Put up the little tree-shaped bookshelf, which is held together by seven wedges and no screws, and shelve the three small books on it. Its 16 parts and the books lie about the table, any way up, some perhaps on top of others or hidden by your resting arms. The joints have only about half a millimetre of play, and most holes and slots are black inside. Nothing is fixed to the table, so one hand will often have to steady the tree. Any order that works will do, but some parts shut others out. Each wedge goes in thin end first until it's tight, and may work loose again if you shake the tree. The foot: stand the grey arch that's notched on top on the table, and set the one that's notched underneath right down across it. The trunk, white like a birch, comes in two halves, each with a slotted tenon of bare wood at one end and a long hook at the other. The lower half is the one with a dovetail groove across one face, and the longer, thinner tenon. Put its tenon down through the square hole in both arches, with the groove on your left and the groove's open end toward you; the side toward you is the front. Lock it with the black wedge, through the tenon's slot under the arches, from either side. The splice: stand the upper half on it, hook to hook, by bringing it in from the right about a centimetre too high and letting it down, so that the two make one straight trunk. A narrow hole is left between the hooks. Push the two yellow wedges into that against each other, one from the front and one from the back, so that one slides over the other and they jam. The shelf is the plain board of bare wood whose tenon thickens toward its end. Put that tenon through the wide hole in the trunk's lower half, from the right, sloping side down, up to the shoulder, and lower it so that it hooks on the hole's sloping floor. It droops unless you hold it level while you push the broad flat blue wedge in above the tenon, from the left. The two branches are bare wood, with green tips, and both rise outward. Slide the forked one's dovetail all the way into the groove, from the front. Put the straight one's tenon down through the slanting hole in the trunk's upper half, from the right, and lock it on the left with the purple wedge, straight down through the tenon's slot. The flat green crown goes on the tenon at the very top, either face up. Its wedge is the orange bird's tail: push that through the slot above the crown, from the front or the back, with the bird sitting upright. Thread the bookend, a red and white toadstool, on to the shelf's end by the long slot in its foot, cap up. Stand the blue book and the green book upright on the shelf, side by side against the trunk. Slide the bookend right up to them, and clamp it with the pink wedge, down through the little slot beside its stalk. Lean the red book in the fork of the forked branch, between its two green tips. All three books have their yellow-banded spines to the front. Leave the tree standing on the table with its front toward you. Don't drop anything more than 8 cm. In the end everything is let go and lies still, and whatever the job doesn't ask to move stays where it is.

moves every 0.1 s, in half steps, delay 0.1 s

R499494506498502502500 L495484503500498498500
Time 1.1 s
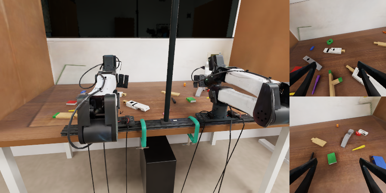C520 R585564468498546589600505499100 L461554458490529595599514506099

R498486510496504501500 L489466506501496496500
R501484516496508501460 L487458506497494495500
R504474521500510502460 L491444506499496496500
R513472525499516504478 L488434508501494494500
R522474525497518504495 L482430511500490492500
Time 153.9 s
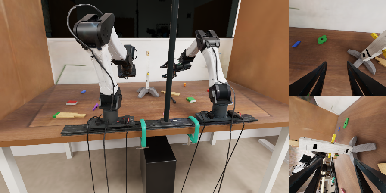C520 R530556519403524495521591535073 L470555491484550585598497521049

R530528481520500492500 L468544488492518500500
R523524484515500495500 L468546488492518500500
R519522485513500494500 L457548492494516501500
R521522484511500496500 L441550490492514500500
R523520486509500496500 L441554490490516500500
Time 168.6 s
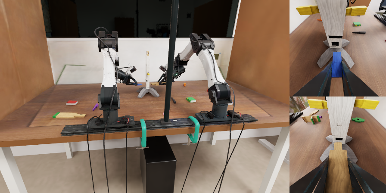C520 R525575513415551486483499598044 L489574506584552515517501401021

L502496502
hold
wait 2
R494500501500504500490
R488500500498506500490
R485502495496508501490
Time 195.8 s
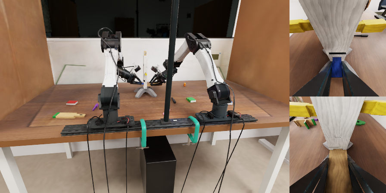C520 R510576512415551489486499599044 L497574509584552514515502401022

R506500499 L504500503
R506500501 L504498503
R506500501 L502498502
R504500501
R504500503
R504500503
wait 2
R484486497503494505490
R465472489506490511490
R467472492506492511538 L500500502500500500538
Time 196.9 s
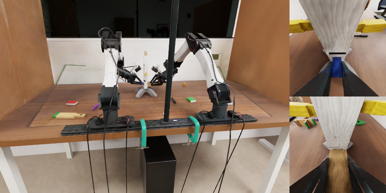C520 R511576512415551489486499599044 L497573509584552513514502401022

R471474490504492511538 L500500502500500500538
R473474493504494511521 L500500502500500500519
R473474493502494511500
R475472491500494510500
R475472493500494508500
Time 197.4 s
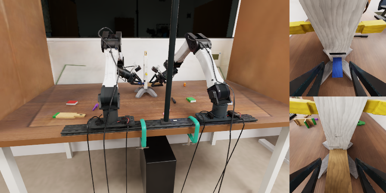C520 R511577512414551489486497599080 L497573510584552514515502401059

R475472493500494508500
R476474495502494509500
R506460511505498507500 L481494502
R537450530507504505500 L462484507502500498500
R545452531507504503500 L461486511507502497500
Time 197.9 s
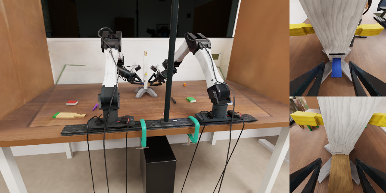C520 R509574510413548486483498599080 L497571509584552512514500401059

R563452533507510497489 L443484499506500499500
R574452527503514493489 L436482485502500500500
R559460520503512493495 L447486488
R554472515502514490500 L467494500510502502500
R552488504494516487500 L487502502508504502500
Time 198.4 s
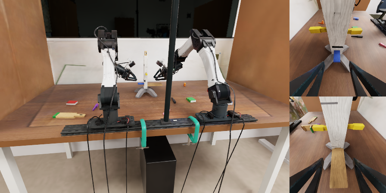C520 R519566513413548490489500599070 L487566508584552513516499401059

R560498495487518483500 L494504499506504501500
R567506489481522482500 L494506499
R582506485478528477500 L494508499
R593502483474532475500 L494508499
R578500489480528478500 L494508499
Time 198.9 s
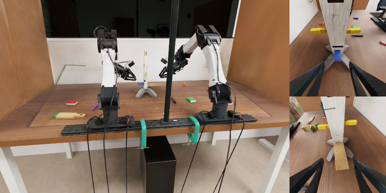C520 R528562511416554495500508600070 L487565508584552513514502401059

R580502489482528478500 L494508499
R587508480476530475500 L494508499
R576512484478526477500 L496508499
R582510485480528478500 L498508500
R588510478476530475500 L500506500
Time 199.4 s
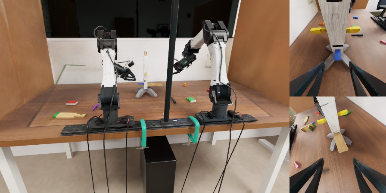C520 R542558509422562503517517597070 L486565508584552513514503401059

R577512480480526478500
R583512483480528478500
R589514474476530477500
R578518478478526479500
R582516477478528477500
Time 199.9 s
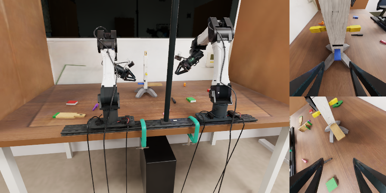C520 R555556506430571507535526590070 L486566508584552513514503401059

R587516472474530475500
R576516476478526477500
R582516477478526477500
R587516470476530475500
R576514478480526478500
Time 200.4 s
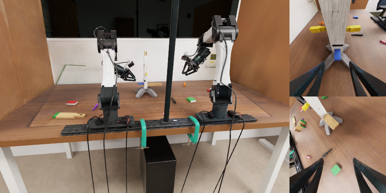C520 R568557502439578508551532579070 L486566508584552513514503401059

R582512475480526476500
R587516470476528477500
R578514478482524478500
R581510479480526476500
R587508474478530475500
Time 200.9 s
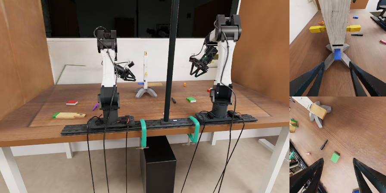C520 R581558498448585507567535566070 L486566508584552513514503401059

R577506480482526478500
R583508480482526476500
R589508474479528473500
R576508478482524478500
R582514477480526476500
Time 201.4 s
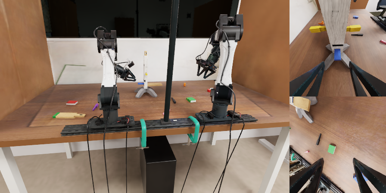C520 R594559494459591505580534549070 L486566508584552513514503401059

R589518472476530475500
R576516476478524477500
R581522473474526477500
R585530470470530476500
R601538463465536473500
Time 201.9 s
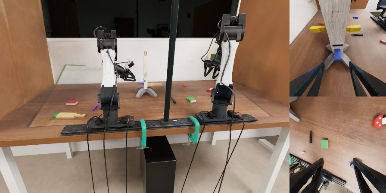C520 R605559491469595502590528533070 L486566508584552513514503401059

R606542456463538470500
R603544453461540468500
R601544452462540466500
R593550453462540466500
R583552453463536468500
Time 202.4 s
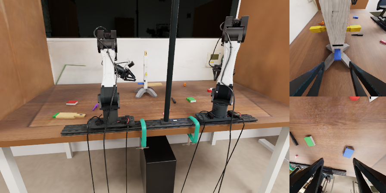C520 R621565485483598491598517506070 L486566508584552513514503401059

R567546460468530473500
R550550463475522481500
R535552466478514486500
R524554462480510490500
R520552461479508492500
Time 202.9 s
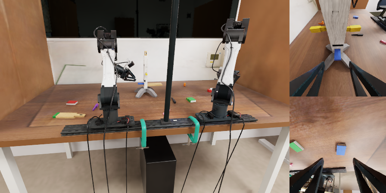C520 R629570482492598484599506490070 L486566508584552513514503401059

R517548463481508494500
R517544465481506494500
R517542465481506494500
R517542465483506495500
R517542465482506497500
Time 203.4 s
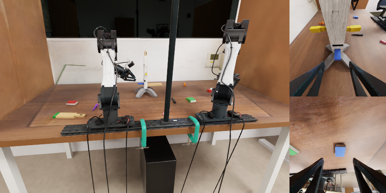C520 R629575480494598481599503487070 L486566508584552513514503401059

R515538466482504497500
R514532468482504497500
R514528470484502497500
R514526472484502497500
R514526472484502497500
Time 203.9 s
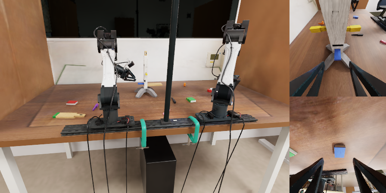C520 R630576479495598480599503485070 L486566508584552513514503401059

R514526472484502497500
R511522476488502498500
R509512485492500498500
R505502495
hold
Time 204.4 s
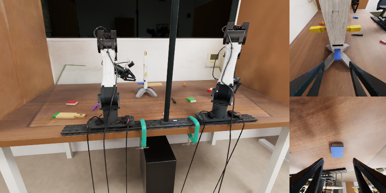C520 R631580476495597474599500484070 L486566508584552513514503401059

hold
hold
hold
R494516497504500501500
R489532492506502501500
R483532484
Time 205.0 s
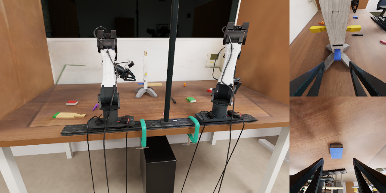C520 R632582476496597475599500484070 L486566508584552513514503401059

R485526483
R492520490
R492520488
R492514490
R492514490
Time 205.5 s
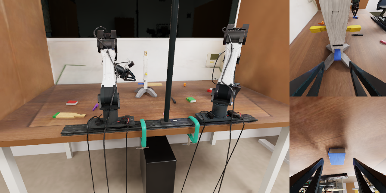C520 R631588474496597475599499484070 L486566508584552513514503401059

R493514493
R491516492
R491514492
R489514492
R489516492
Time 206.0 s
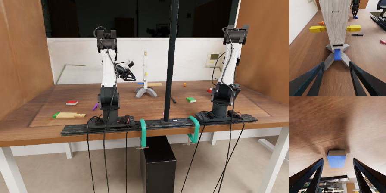C520 R631590473497597476599499483070 L486566508584552513514503401059

R489514492
R491510492
R491506494
R491506494
R491506496
R491506496
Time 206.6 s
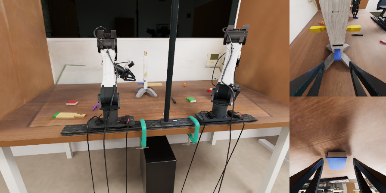C520 R631591473497597476599499483070 L486566508584552513514503401059

R493504497
R494502497
hold
hold
R500500502500498500460
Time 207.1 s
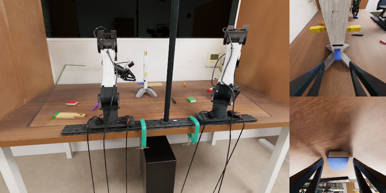C520 R630592472495597475599500484070 L486566508584552513514503401059

R500500500500500500460
R502498500500500500481
R502500500500500500490
R502498502500500498490
R500500502500500498490
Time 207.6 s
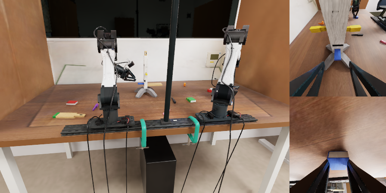C520 R630592472495597475599501484040 L486566508584552513514503401059

R500500502
R500500500
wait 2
R504464509505500497490
R507428518509500496490
R502406523516494501490
R499396535526486503490
R482418531527480509490
R467442524524478513490
R455458520519476516490
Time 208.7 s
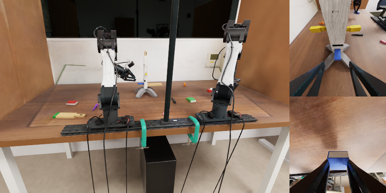C520 R628580474493598481599505489040 L486566508584552513514503401059

R448462514517476518490
R431458519520470522490
R418452523526466525490
R409448529531464528490
R404448532533462531490
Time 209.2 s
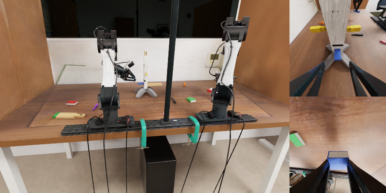C520 R619575477484598491599516505040 L486566508584552513514503401059

R428460523524472525490
R426466524524472525490
R421468529528472526490
R406464535533468529490
R401460536535466531490
